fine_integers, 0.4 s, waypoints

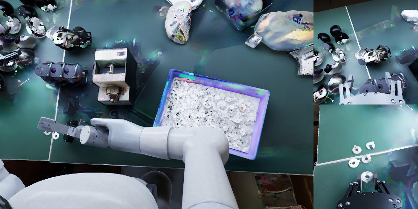R 232 313 36, 14 80 -58, 98 -17 1, 26. L 470 415 268, 79 -20 -57, -26 -97 -1, 71. Camera 147 -193 845, 22 16 -96, 3 -99 -16
23203,31315,3578,-18133,-15273,-9379,2557,46965,41534,26774,26702,-3599,13950,7060

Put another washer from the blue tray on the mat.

23178,32114,2578,-18137,-15187,-9350,3808,46966,41511,26837,26704,-3600,13952,7060
